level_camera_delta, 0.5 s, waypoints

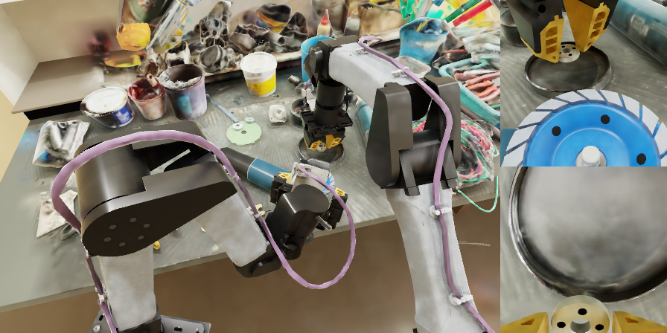R 140 522 519, 0 100 4, 99 0 16, 27. L 98 505 380, 39 29 87, 91 3 -41, 92. Camera 588, -5 75 66, 100 7 0

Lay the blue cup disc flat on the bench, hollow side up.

R505501516505499501473 L504495505501500498501
